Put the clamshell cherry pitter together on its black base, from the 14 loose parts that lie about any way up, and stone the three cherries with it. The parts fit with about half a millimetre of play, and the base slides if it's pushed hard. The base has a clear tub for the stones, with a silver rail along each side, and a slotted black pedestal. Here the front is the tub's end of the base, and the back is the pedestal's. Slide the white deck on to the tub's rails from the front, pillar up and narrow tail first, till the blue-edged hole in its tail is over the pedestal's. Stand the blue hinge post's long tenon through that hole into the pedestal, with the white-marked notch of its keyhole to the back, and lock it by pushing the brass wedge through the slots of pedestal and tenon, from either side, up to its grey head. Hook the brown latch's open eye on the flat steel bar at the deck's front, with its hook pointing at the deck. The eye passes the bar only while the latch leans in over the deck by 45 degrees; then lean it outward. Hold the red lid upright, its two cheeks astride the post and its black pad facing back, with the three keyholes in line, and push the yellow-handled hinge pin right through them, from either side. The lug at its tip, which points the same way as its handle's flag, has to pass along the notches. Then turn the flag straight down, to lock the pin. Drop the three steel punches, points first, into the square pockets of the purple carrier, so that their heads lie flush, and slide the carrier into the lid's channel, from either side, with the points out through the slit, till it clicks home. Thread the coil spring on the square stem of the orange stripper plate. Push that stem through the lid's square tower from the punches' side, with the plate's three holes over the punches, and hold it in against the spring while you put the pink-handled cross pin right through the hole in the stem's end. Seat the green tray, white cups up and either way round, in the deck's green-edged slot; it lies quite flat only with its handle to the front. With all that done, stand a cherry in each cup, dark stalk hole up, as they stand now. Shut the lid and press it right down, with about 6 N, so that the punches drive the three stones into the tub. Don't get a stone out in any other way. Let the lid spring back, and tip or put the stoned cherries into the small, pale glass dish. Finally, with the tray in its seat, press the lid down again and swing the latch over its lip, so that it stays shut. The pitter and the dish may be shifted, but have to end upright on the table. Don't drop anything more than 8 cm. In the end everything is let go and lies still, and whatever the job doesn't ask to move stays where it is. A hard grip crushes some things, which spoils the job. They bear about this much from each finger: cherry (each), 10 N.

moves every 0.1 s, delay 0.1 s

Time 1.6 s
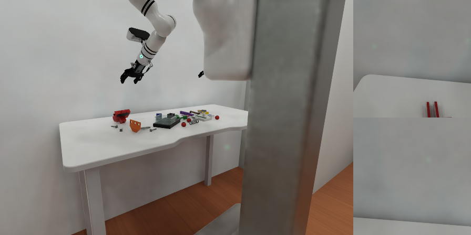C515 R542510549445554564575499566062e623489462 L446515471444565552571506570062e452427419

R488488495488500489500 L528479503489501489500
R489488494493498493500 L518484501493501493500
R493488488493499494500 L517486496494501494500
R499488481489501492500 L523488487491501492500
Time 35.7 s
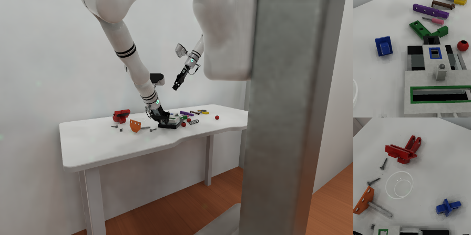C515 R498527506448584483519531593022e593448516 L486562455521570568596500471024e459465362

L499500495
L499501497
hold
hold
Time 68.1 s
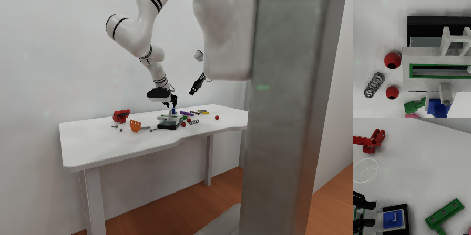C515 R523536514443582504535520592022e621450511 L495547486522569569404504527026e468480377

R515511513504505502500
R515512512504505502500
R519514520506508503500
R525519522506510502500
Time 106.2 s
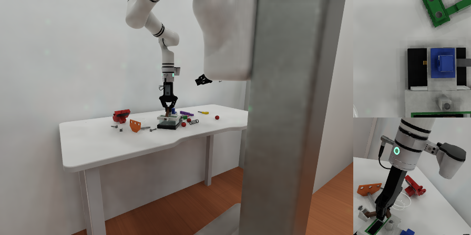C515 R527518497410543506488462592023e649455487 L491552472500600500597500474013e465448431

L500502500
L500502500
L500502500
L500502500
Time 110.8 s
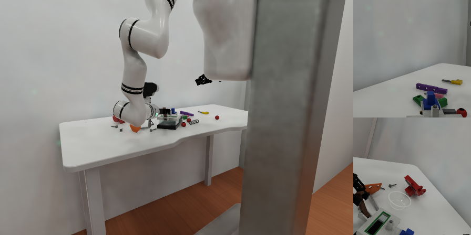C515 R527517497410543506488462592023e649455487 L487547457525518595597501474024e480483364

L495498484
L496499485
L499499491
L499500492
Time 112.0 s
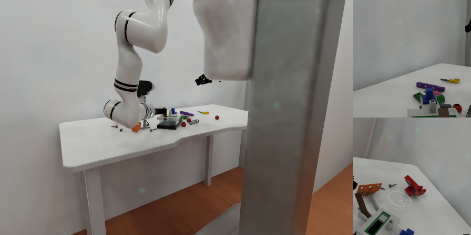C515 R527517497410543506488462592023e649455487 L485546449525518595597501474024e479481360

L501501498
L501501498
L501501498
hold
hold
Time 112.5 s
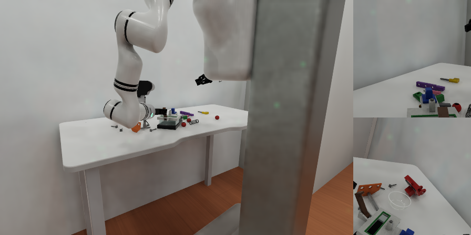C515 R527517497410543506488462592023e649455487 L485546448525519595597501474024e479481359

hold
L494497491499499501510
L488494483499499502510
L483495484496496509506
L483493492494494516500
L482493495492494517500
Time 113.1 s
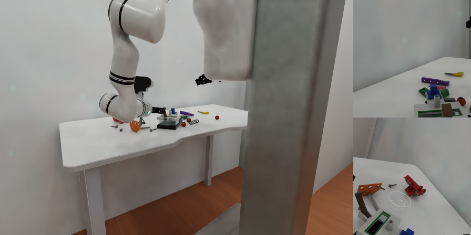C515 R527517497410543506488462592023e649455487 L480543444518525595597512478033e479474350

L479495496491494516500
L478495501492494516500
L478495504491495517500
L477494508490496516500
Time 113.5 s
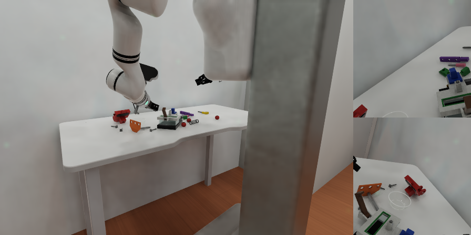C515 R527517497410543506488462592023e649455487 L472541445505538592594531482033e481466340

L476494510490496516500
L475495513490497516500
L476495515490497516500
L474494518489498516500
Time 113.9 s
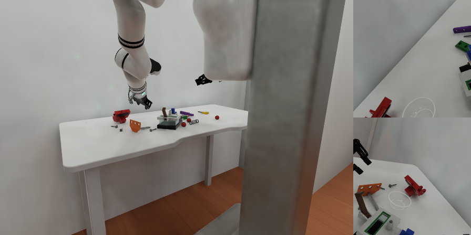C515 R527517497410543506488462592023e649455487 L461539450487553584583552480033e480464339

L475494521489498515500
L476495522489499515500
L477496523489499515500
L477497525488500515500
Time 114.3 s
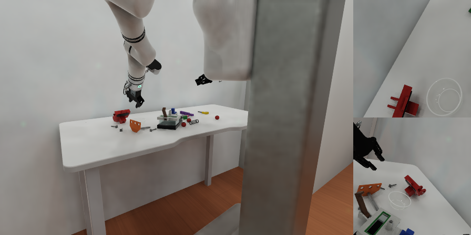C515 R527517497410543506488462592023e649455487 L450539456472563572571564472033e472466348

L479497526488500514500e466506547
L480498526488500513500
L480498527487501513500
L489500518493500507500
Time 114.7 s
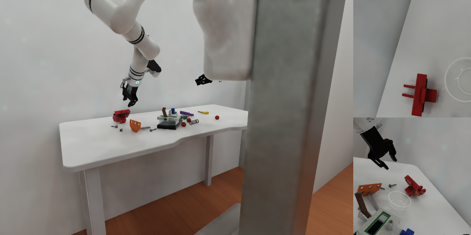C515 R527518497410543506488462592023e649455487 L440540464459570558558570458033e461469364

L492501516494501506500
L489506512490500508500
L491502515491500507500
L496504514496501502500e495498524
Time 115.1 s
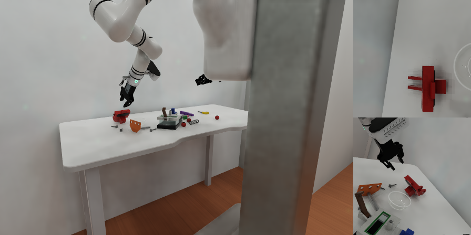C515 R527517497410543506488462592023e649455487 L436541468452572551552570450033e458470376

L496505510
L494505507
L495504506
L497504506
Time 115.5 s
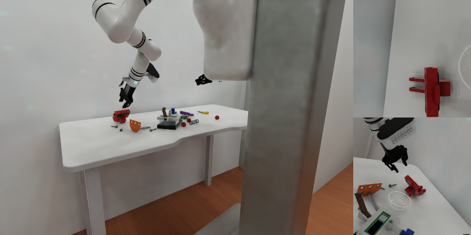C515 R527517497410543506488462592023e649455487 L434543472452572550551569448033e457469382

L497504507
L497504506500500500500
L498502506
L500501504
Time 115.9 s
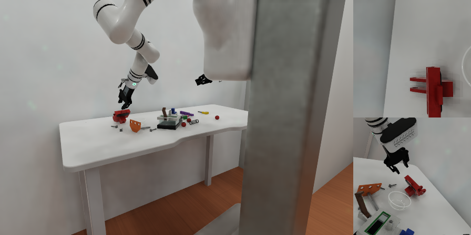C515 R527517497410543506488462592023e649455487 L432544473452572550550569448033e457469384

L501500503
hold
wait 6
L499506508
L498512517
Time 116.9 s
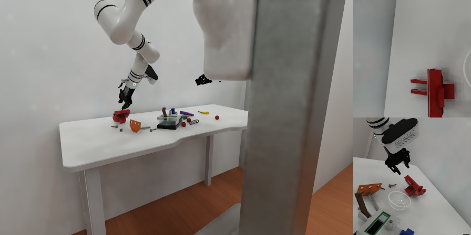C515 R527517497410543506488462592023e649455487 L432546475452572550551569448033e457470386

L496514518
L495514515
L492515511
L493514511
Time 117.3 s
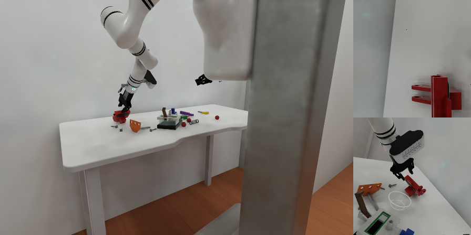C515 R527518497410543506488462592023e649455487 L429552481452572550551569448033e459472391

L496508507
L497506506
L495507506
L495507505
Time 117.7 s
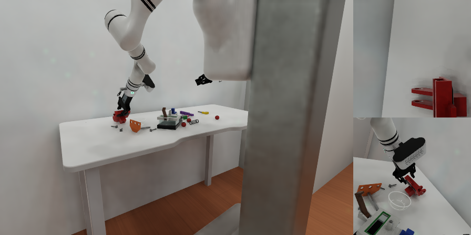C515 R527518497410543506488462592023e649455487 L427555483452572550551569448033e460473394

L498505505
L498504504
L498505504
L497505503
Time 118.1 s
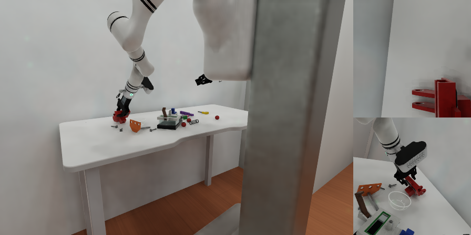C515 R527518497410543506488462592023e649455487 L425557485452572550551569448033e461473396

L499503503
L499502503
L499501502500500501493
L499501501500500501493
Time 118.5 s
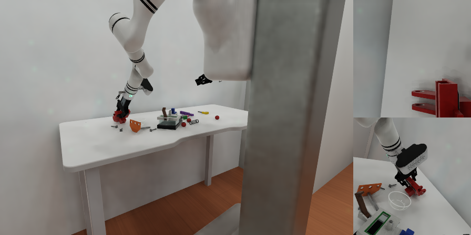C515 R527518497410543506488462592023e649455487 L425558486452572550550569448032e462473398

L500500500500500500479e498497503
L500500500500500500482e497496502
L499499500500500500488
L499499500500500500488
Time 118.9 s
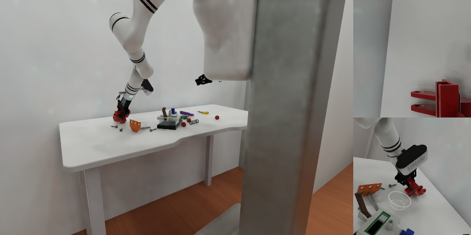C515 R527518497410543506488462592023e649455487 L425559486452572550550569448023e461473398

L499499500500500500488
hold
hold
hold
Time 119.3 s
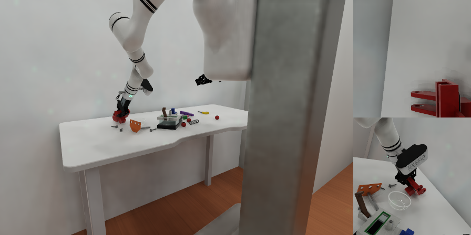C515 R527518497410543506488462592023e649455487 L425559486452572550550569448023e461473398

hold
hold
R504504504498503499518 L500490500
R507509509496506497518 L500480500
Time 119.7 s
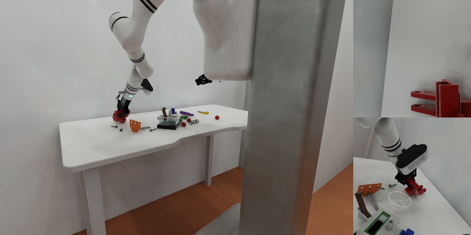C515 R528518498410543506488463592030e649455486 L426557486452572550551569448023e460472398

R511514514494509496511 L504471501500499500490
R512515516493510496500 L508467501501497498490
R510513513495509497500 L509473502501498498490
R512516516494511497500 L508482501502493494490
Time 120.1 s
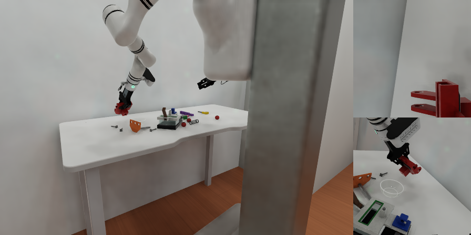C515 R532524504414549514499471596041e650456484 L429546487453573549553568450023e457468398

R515521520492514496500 L511486501503488489490
R518524523492516495500 L515486503503486487490e497492512
R517522522491516496500 L517487503503486487490e498492514
R518523522491516497500 L518485505503486488490
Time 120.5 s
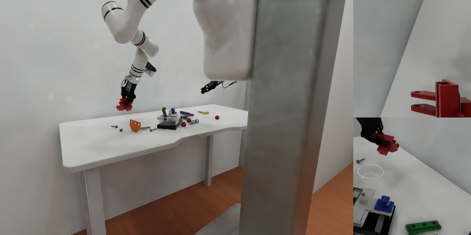C515 R539532512421557525518482597041e650460480 L435540487457579544574559466023e456466401

R518523522493516497500 L520486504503486488490
R518523521493517497500 L524488504502486488490
R517523521492517498500 L525488504502486488490
R517523521493517498500 L527488505502486489490
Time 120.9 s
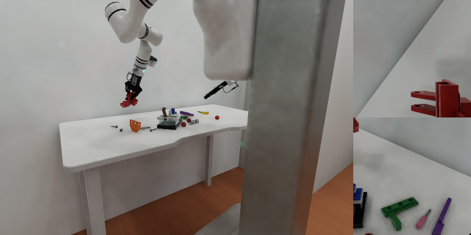C515 R546542522431563537540490591041e648466475 L442535489462584538588545487023e458465407

R517523522494517498500 L528489505501485489490
R516523520494518499500 L530489506501485489490
R517523521494518499500 L529490505501485489490
R516523519495517500500 L529491504501485489490
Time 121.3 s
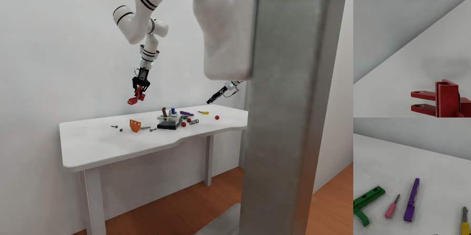C515 R554551532444568547562496578041e644473469 L453530490468589532595530510023e462464415

R515521519496516500500 L529491504500485490490
R511517513497513500500 L530492505500485490490e512492523
R508513510498510500500 L531492505500484490490e513492522
R504507505498505501500 L528491504499484491490
